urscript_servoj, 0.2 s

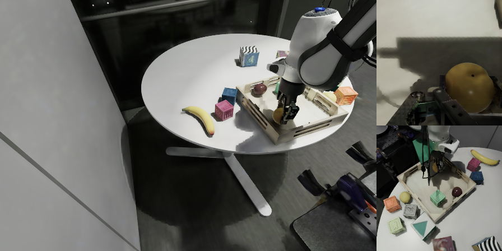R joints -2 25 6 -138 -8 162 -49, 482 40 38, -2 0 -100, -87 49 2, 57. Camera 147 533 547, 65 -25 -72, -42 -90 -7
servoj([-0.0308, 0.4447, 0.0963, -2.4043, -0.1322, 2.8298, -0.8533])
rq_move(89)

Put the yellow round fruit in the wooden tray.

servoj([-0.0208, 0.4745, 0.0863, -2.3791, -0.1417, 2.8510, -0.8469])
rq_move(205)
